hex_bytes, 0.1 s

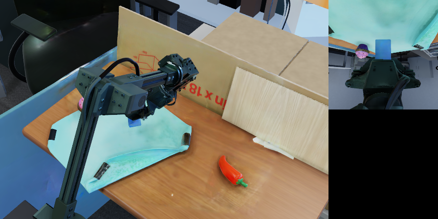R -73 652 642, -77 64 -7, 12 5 -99, 30. Camera 732, 0 71 70, 100 0 0

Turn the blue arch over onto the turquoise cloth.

8137F882E8097C48079AE
